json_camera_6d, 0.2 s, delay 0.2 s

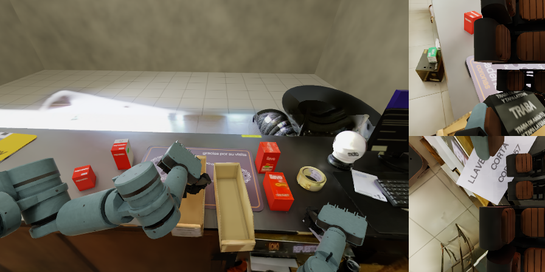R 417 329 613, -2 90 44, -94 13 -31, 20, tips -72 -79 102, -72 -106 108, -51 -121 109, -14 -82 62, 5 -92 53. L -88 146 574, -57 74 36, -19 -55 81, 23, tips -65 84 96, -86 147 115, -43 107 97, -12 83 61, 8 92 53. Base. Camera 646, 0 -81 -59
{"right": {"position": [0.417, 0.329, 0.613], "rotation": [0.337, 0.418, -0.844, -0.941, 0.130, -0.311], "gripper": 0.020, "thumb": [-0.072, -0.079, 0.102], "index": [-0.072, -0.106, 0.108], "middle": [-0.051, -0.121, 0.109], "ring": [-0.014, -0.082, 0.062], "little": [0.005, -0.092, 0.053]}, "left": {"position": [-0.088, 0.146, 0.574], "rotation": [-0.798, -0.392, -0.457, -0.193, -0.552, 0.811], "gripper": 0.023, "thumb": [-0.065, 0.084, 0.096], "index": [-0.086, 0.147, 0.115], "middle": [-0.043, 0.107, 0.097], "ring": [-0.012, 0.083, 0.061], "little": [0.008, 0.092, 0.053]}, "base": [0.000, 0.000, 0.000]}

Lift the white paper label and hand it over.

{"right": {"position": [0.420, 0.339, 0.583], "rotation": [0.537, 0.484, -0.691, -0.831, 0.443, -0.336], "gripper": 0.057, "thumb": [-0.073, -0.072, 0.109], "index": [-0.081, -0.125, 0.116], "middle": [-0.060, -0.141, 0.115], "ring": [-0.014, -0.081, 0.062], "little": [0.005, -0.092, 0.053]}, "left": {"position": [-0.171, 0.124, 0.619], "rotation": [-0.794, -0.356, -0.492, -0.223, -0.582, 0.782], "gripper": 0.018, "thumb": [-0.065, 0.084, 0.096], "index": [-0.086, 0.147, 0.115], "middle": [-0.043, 0.107, 0.097], "ring": [-0.012, 0.082, 0.061], "little": [0.008, 0.092, 0.054]}, "base": [0.000, 0.000, -0.001]}
